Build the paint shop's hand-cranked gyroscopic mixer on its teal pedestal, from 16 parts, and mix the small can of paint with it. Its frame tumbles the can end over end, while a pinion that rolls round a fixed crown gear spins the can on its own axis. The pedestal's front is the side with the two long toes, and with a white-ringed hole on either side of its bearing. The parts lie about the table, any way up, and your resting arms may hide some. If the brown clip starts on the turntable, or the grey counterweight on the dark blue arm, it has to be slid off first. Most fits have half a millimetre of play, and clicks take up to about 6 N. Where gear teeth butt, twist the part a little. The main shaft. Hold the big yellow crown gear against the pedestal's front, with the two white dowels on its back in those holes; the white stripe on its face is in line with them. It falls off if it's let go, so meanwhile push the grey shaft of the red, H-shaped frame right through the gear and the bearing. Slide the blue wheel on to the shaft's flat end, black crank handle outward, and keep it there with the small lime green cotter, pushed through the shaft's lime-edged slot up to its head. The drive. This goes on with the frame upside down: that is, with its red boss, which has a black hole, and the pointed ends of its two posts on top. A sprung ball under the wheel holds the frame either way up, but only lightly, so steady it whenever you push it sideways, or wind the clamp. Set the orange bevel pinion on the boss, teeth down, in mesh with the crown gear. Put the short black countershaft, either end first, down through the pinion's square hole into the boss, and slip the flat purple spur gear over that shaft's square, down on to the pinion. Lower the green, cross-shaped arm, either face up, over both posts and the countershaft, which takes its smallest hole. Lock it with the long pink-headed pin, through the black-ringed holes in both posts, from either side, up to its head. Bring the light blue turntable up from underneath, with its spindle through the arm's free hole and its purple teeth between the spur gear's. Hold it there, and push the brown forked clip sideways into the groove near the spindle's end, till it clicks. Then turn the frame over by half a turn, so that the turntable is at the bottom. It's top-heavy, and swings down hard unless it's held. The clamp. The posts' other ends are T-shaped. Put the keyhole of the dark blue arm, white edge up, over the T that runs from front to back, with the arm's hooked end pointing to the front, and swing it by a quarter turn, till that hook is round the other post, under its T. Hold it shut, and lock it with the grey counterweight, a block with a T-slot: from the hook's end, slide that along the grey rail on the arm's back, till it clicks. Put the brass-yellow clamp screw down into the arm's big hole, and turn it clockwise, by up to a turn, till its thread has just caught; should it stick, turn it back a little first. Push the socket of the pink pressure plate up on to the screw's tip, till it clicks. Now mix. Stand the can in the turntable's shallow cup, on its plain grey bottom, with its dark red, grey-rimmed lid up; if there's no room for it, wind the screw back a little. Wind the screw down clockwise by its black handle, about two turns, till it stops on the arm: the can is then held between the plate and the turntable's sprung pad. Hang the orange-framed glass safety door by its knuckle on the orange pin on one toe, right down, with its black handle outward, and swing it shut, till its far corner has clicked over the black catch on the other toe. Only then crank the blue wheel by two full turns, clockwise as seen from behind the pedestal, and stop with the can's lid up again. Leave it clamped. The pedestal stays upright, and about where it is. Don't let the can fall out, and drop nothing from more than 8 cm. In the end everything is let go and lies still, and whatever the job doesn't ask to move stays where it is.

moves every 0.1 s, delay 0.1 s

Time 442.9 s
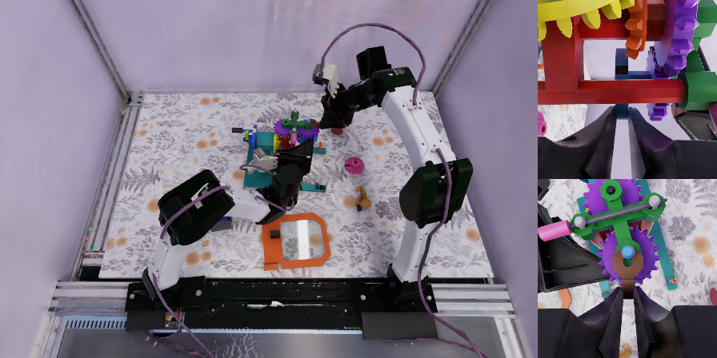C560 R532681400427565523533504594012 L527697397516503599501400503010

R497500501
R495499501501500501490
R493497501501499502490
R491496501502498503490
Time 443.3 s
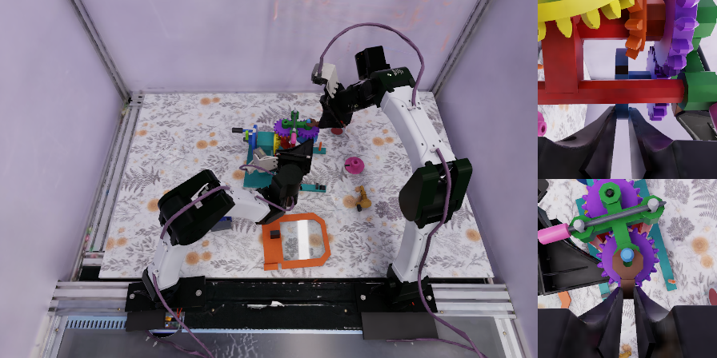C560 R531681401428565523534504594012 L527697397516503599501400503010

R489495501503497504490
R488494501503496504490
R491495500502497504490
R494496500501497504490
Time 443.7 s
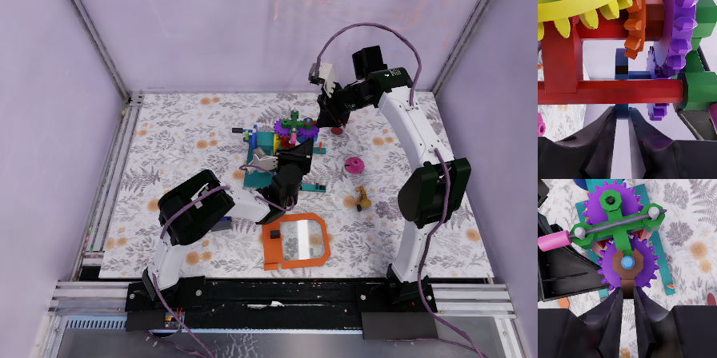C560 R529680401427564524533502595012 L527697397516503599501400503010

R494495500501497504490
R494495500501497504490
R494495499501497504490
R494495500501497504490
R494495500501497504490
R495495500501497504490
R495495499501497504490
R495495499501498503490
R495495499502498503490
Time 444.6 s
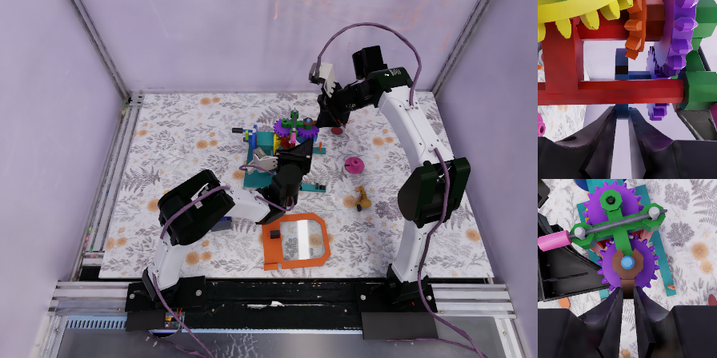C560 R529680401426564523532503595012 L527697397515503599501400503010

R495496499502498502490
R495496499502498502490
R502500501501499501530 L500502500
R508504502500501500530 L500503500
R508504502500501500526 L499504500
